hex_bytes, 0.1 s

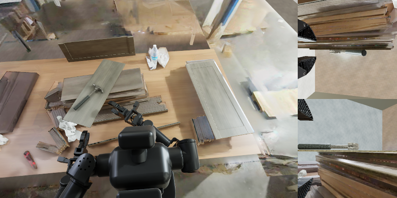R -321 1034 632, -87 -2 49, -1 100 2, 105. L -449 1038 413, 4 0 100, 0 -100 0, 30. Camera 1289, -2 83 55, 100 2 0

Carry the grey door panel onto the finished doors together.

8017FC7FE800800800000800800800800800800B80
